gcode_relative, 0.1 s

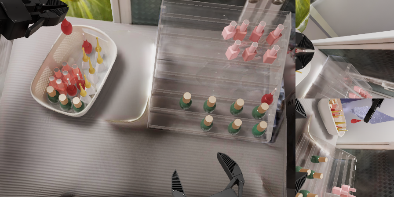R 335 -68 147, 88 42 -23, 43 -90 0, 94. L 626 240 223, 48 -69 -55, -82 -57 0, 5. Camera 150 18 1026, 33 2 -94, 7 -100 0

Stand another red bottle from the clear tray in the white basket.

T2 G91 G1 X-0.1 Y-0.1 Z-5.4 A0.0 B0.0 C0.0 S0.0
